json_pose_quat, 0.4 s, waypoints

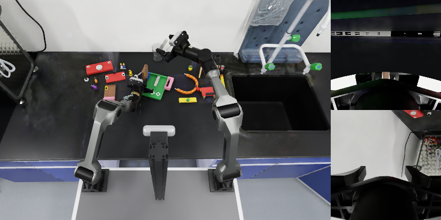R 547 -32 366, 62 75 -21, -78 60 -18, 81. L 582 92 48, 94 -30 -17, 30 95 -1, 12. Camera -199 -12 1038, 50 -2 -87, -1 -100 2
{"right": {"position": [0.547, -0.032, 0.366], "rotation": [0.590, -0.396, 0.671, 0.212], "gripper": 0.081}, "left": {"position": [0.582, 0.092, 0.048], "rotation": [0.634, 0.114, 0.758, -0.102], "gripper": 0.012}}

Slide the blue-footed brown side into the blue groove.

{"right": {"gripper": 0.082}, "left": {"position": [0.597, 0.086, 0.046], "rotation": [0.630, 0.117, 0.761, -0.101], "gripper": 0.000}}
